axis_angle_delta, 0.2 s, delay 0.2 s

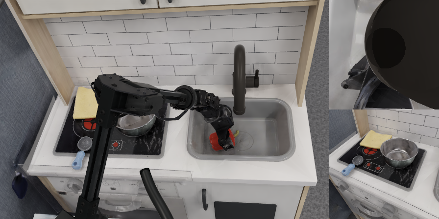R 336 -222 32, 8 -34 -94, -98 -20 -1, 54. Camera -195 -258 794, 61 20 -76, 15 -98 -15

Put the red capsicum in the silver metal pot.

position: 0.0 -0.1 -0.6; rotation: -0.06 0.23 0.97 0.7; gripper: 3.0
